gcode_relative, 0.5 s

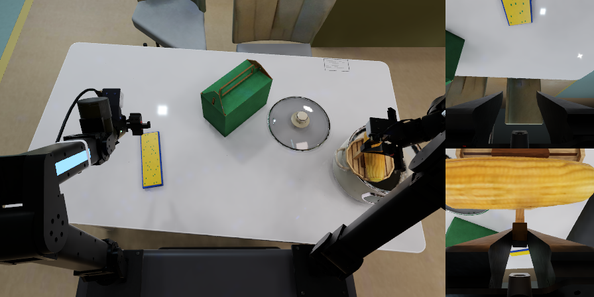R 278 -412 240, 7 49 -87, -98 18 2, 17. L 394 256 239, 70 -3 -72, 4 100 -1, 49. Camera -3 -4 912, 40 -2 -92, -4 -100 0

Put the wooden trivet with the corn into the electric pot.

T1 G91 G1 X23.9 Y-65.0 Z-30.2 A0.0 B-0.2 C-17.4 S0.0
T2 G91 G1 X0.0 Y0.0 Z0.0 A0.0 B0.0 C0.0 S50.0
